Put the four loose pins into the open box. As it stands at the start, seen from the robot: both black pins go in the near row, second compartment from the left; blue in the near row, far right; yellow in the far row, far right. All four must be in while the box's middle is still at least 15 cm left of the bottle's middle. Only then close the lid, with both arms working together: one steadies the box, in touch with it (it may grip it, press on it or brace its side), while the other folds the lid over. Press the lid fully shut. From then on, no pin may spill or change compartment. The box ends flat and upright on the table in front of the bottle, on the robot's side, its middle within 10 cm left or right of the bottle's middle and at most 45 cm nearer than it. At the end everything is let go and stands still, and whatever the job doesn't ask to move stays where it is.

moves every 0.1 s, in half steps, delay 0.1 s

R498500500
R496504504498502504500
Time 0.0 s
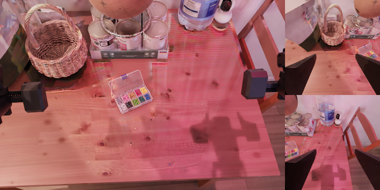C563 R582629330496562578600500505086 L430630321495564577600500507086

R489506507495504510500
R483510511493506514500
R477514513491506515500
R473520516489508519500
R469522518485512521500
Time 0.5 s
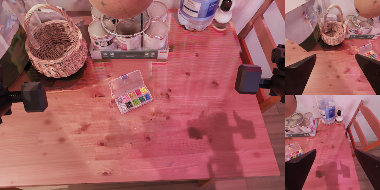C563 R578633333494567574599511499086 L430630321495564577600500507086

R465526520482514525500
R457528519482516527500
R455534519480518527500
R449536519478520527500
R449540519474522526500
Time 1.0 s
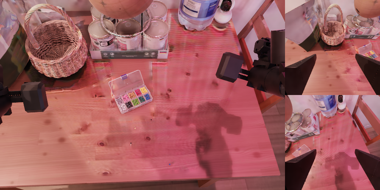C563 R567641338488577563593531480086 L430630321495564577600500507086

R445544518474524526500
R439548514472526526500
R437550512472528524500
R435552508470530522500
R435554506471532520500
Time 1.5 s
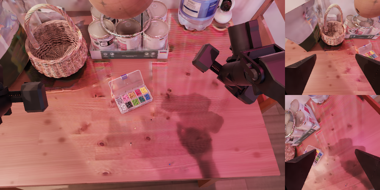C563 R552653341485587547577540450086 L430630321495564577600500507086

R434556502471534518500
R434558498471534514500
R434560494471534512500
R437560490471534508500
R439558486474534506500
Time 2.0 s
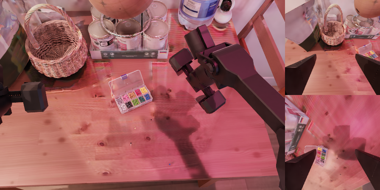C563 R536668340487595528553531421086 L430630321495564577600500507086

R443558484476536504500
R447556482478534503500
R449554481480532501500
R453552477480530499500
R457550477482528497500
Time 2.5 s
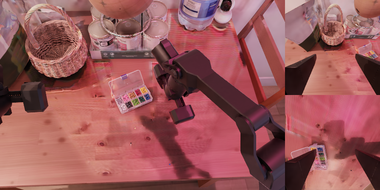C563 R523682336493599513527514405086 L430630321495564577600500507086

R463544478484526497500
R465540480488524495500
R471534480490520495500
R477530482492518495500
R483524487492514497500
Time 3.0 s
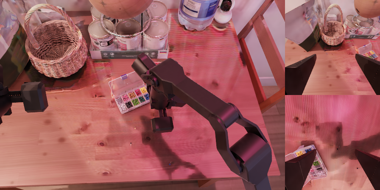C563 R515692330499600503509503400086 L430630321495564577600500507086

R489516491494510498500
R492508495498506500500
R496502498
hold
hold
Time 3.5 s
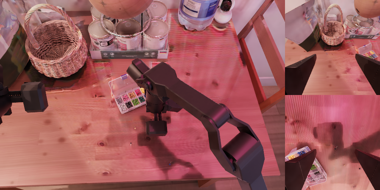C563 R514695329501600501504501400086 L430630321495564577600500507086

hold
hold
hold
R498502502500500500460
R496506500500500500460
R496508500500500500460
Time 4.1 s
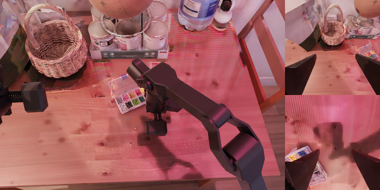C563 R513695329500600501504501400050 L430630321495564577600500507086

R496508500500500500474
R496510498
R496510498
R498510498
R498510500
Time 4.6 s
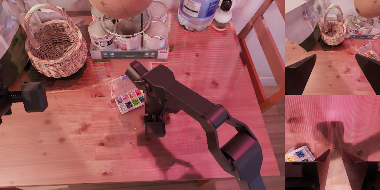C563 R513697329500600501504501400024 L430630321495564577600500507086

R496510500
R498512500
R498510498
R500510500
R498510498
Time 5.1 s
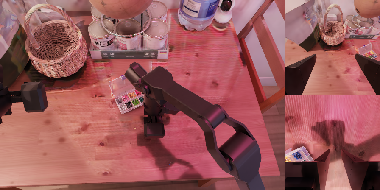C563 R512699329500600501503501400024 L430630321495564577600500507086

R500512498
R500512500
R500510502
R500508500
R500512498
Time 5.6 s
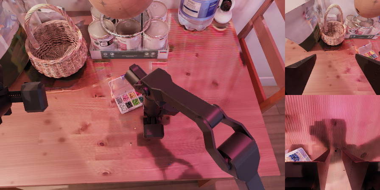C563 R512701329500600501503501400024 L430630321495564577600500507086

R500510500
R500510500
R500500500
R500500500
R498500500
hold
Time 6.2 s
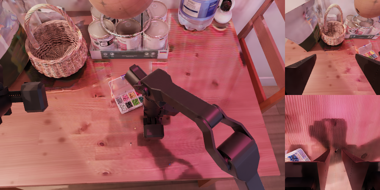C563 R512702329500600501503501400024 L430630321495564577600500507086

hold
R500500500
R500498500
R498498498500500500476
R498498498500500500476
R500500500500500500491
hold
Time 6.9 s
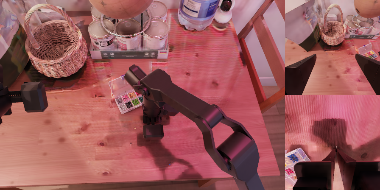C563 R512702329500600501503501400003 L430630321495564577600500507086

hold
hold
R500470500502490500497
R500438500504480500497
R500440500506470498497
R500460500506464496497
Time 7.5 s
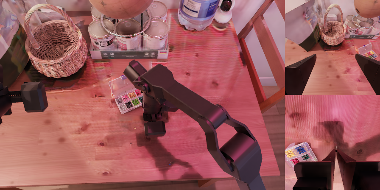C563 R512693329500600503515503401003 L430630321495564577600500507086

R500484500504476498497
R500492502502492500497
hold
hold
hold
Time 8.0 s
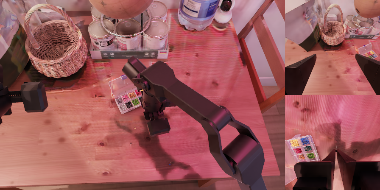C563 R511691329500600505525505403003 L430630321495564577600500507086

R500500500500498500497
R498502502502492500497
R494502504502486500497
R492502505504478498497
R487502507506472500497
R485502509506464500497
R483504511506458498497
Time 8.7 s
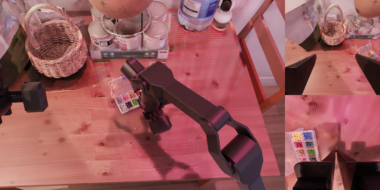C563 R509691330498600508544508411003 L430630321495564577600500507086

R481504513508454499497
R479504513510452499497
R479504515510448499497
R477502513512446497497
R475502512512444497497
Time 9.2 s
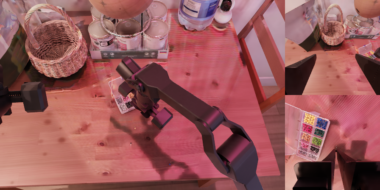C563 R504693333494599513578513438003 L430630321495564577600500507086

R475504512512444495497
R475504514512442495497
R477502514514444495497
R477502513514446495497
R477504511513448493497
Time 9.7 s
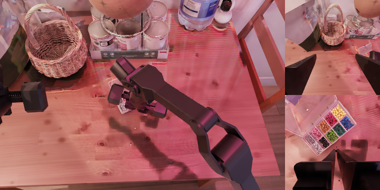C563 R499693336489597519598515484003 L430630321495564577600500507086

R479502511513450493497
R479502513515454493497
R479502509512458495497
R483502509512464495497
R487500507510470495497
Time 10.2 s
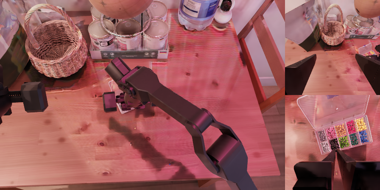C563 R494694338485596524597509524003 L430630321495564577600500507086

R490500505508474495497
R492502503504482496497
R494500502504490498497
hold
hold
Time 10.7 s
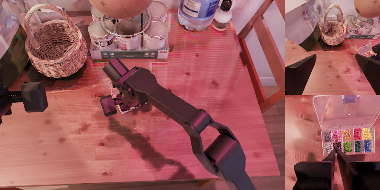C563 R492695339484595525593506537003 L430630321495564577600500507086

hold
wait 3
R500500500498500500514
R500498502500500500508
R500500500500498500508
R500500500500498500495
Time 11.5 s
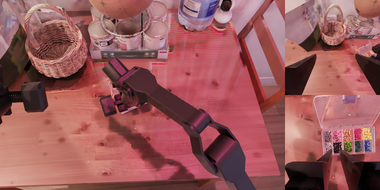C563 R492695339484595525593506537007 L430630321495564577600500507086

R498476500500500500517
R500452500500500500514
R498460500500500502506
R498488500
hold
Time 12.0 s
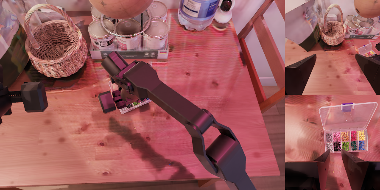C563 R492688340483595525592506538023 L430630321495564577600500507086

hold
hold
hold
R509498513500506504500
R537490549497520514500
R578480593492536528500
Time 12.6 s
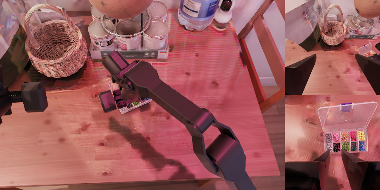C563 R494688343481595525594510533023 L430630321495564577600500507086

R616466628491548540500
R641458638493554544500
R658452631495554546500
R659454611497548542500
R635462581500538534500
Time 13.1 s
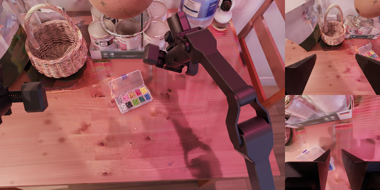C563 R530678375461586534589545488023 L430630321495564577600500507086

R585474546501524522500
R531486516501508510500
R502496502
hold
hold
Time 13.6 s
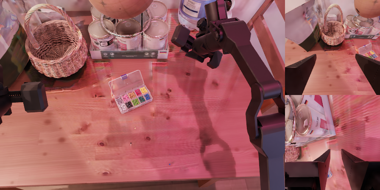C563 R540675381457581539582553480023 L430630321495564577600500507086

hold
hold
L508508505496502498500
L533530516488506495500
L568558529478514493500
L602588533467518490500
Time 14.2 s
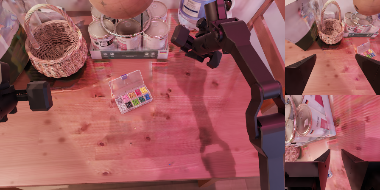C563 R540675381457581539582553480023 L436636324500570572600497502086

L631612527456522491500
L652630510450524495500
L661640487448524501500
L659644465447522507500
L648642444451522511500
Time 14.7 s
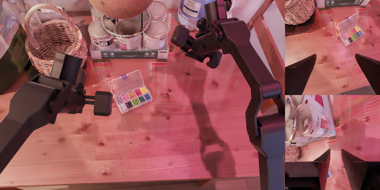C563 R540675381457581539582553480023 L473668324513593535599492485086

L625630430457520515500
L599610428465516518500
L570584439475512516500
L541550461485506509500
L515520485494502504500
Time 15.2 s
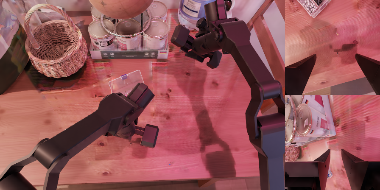C563 R540675381457581539582553480023 L496693309503600508597499474086

L502504498
hold
hold
hold
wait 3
L500504500500500500460
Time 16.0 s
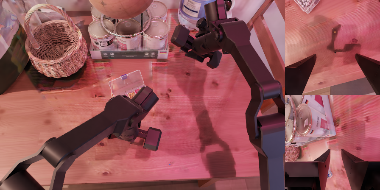C563 R540675381457581539582553480023 L496694309503600507597499474086

L498508500500500500460
L500510498500500500460
L500506498500500500475
L500506498
L500506500
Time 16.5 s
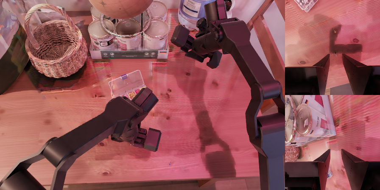C563 R540675381457581539582553480023 L496695309503600507597499474023

L500508500
L498508498
L500508500
L500508500
L500508500
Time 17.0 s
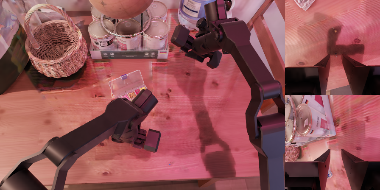C563 R540675381457581539582553480023 L496697309503600507597499474024

L500506498
L500506500
L500508498
L498512500
L498508500
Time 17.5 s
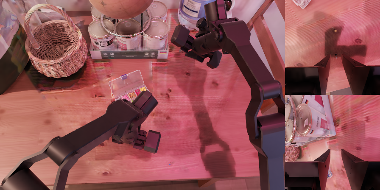C563 R540675381457581539582553480023 L496699308503600507597499474024

L500506500
L500508498
L500510498
L500510500
L500510500
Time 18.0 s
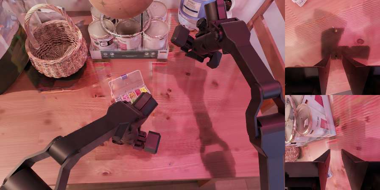C563 R540675381457581539582553480023 L496701308503600507597499474024

L500510500
L498510500
L500500500
hold
hold
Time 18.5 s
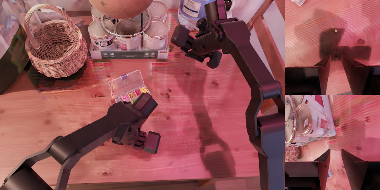C563 R540675381457581539582553480023 L496701308503600507597499474024

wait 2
L500498500
hold
L500498502502500498476
L500498500502500498476
L498498500500500500490
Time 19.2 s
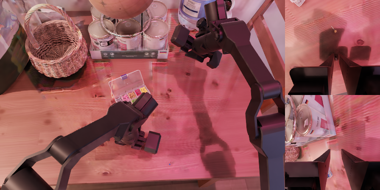C563 R540675381457581539582553480023 L496701309504600507597498474003

hold
hold
hold
L500470500500490498498
L500440500498482496498
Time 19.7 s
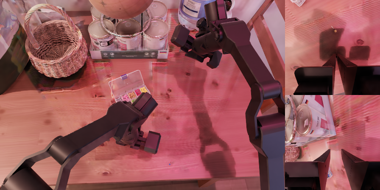C563 R540675381457581539582553480023 L496699309504600507597498475003

L500422530497470492498
L496420560495464490498
L495452546496476494498
L499486514498492498498
L502504496
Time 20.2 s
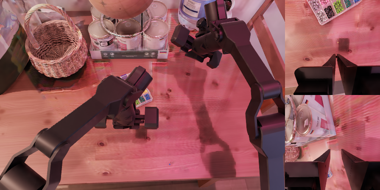C563 R540675381457581539582553480023 L496686317507600506600493496003

hold
hold
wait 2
L499502508500496498498
L504504528498486496498
L504508556497472492498
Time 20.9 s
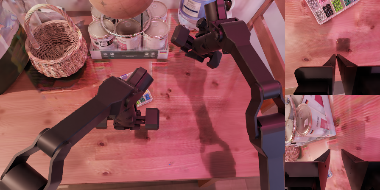C563 R540675381457581539582553480023 L496686319508599506600492499003

L503514578493460489498
L496520588493454487498
L492522590493454487498
L489528579493458487498
L488522563493466489498
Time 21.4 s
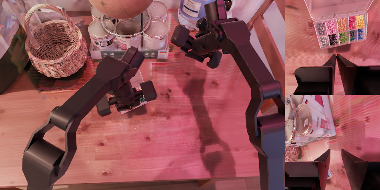C563 R540675381457581539582553480023 L494692339516599504592484536003

L489514539496478494498
L495506516498492498498
hold
hold
hold
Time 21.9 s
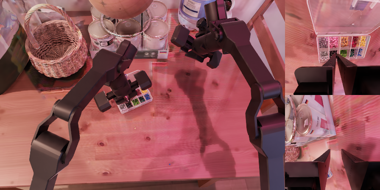C563 R540675381457581539582553480023 L493694344518598504587482545003

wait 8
L500500500500498500514
L500500500500500500509
L500500498500500500508
L500498500500500500494
L500474500500500500519
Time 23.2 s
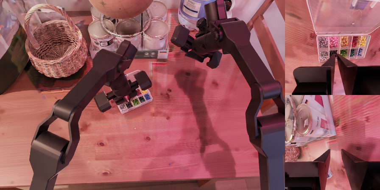C563 R540675381457581539582553480023 L493694344518598504587482545014

L500450502500500500511
L500460500502500500506
L500486500
hold
hold
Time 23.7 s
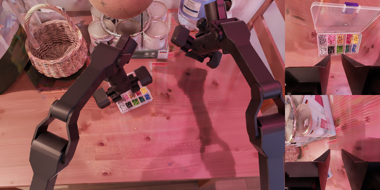C563 R540675381457581539582553480023 L493688344518598504587482545023

hold
L505506490500504502500
L516518467499514508500
L526532438499526516500
L530542416501534522500
L522542407501536522500
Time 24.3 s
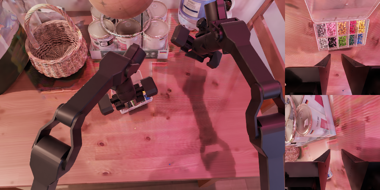C563 R540675381457581539582553480023 L498693333509600502595491531023

L512536417501532520500
L504524444501522514500
L502510476502510506500
L498500496
hold
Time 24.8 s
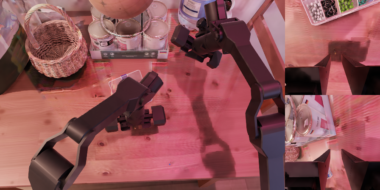C563 R540675381457581539582553480023 L499698321500600502599500515023

hold
hold
hold
L500504498
L502508500
L502510500
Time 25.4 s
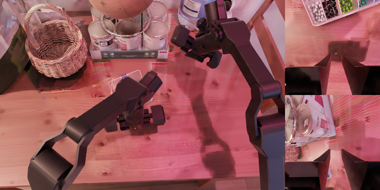C563 R540675381457581539582553480023 L499699321500600502599500515023

L500506500
L500506500
L498508500
L500510500
L500508498
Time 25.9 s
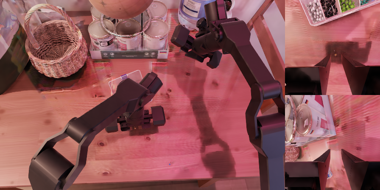C563 R540675381457581539582553480023 L499700321500600502599500515023

L500508500
L500508500
L498508500
L500510500
L500500500
